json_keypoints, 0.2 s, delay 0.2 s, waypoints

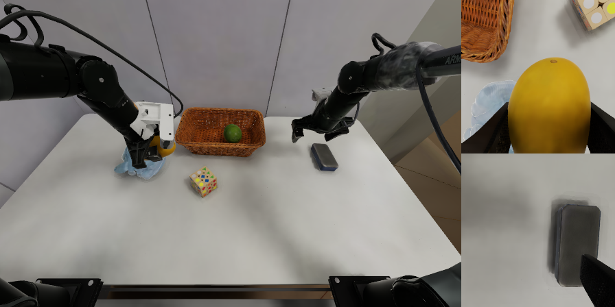R 393 -271 111, 26 0 -97, 7 -100 2, 99. L 311 168 148, 28 -10 -96, -95 -17 -26, 56. Camera 0 -10 483, 66 -3 -75, -1 -100 2
{"right": {"points": [361.8, -270.5, 227.0, 388.2, -211.6, 109.6, 396.8, -330.2, 112.3]}, "left": {"points": [277.9, 179.6, 262.3, 275.4, 161.4, 137.9, 347.2, 174.2, 157.5]}}

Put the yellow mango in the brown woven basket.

{"right": {"points": [346.9, -351.9, 201.1, 377.4, -293.3, 84.5, 376.3, -412.6, 85.3]}, "left": {"points": [376.4, 104.1, 285.5, 398.0, 88.1, 167.2, 427.9, 104.0, 175.7]}}
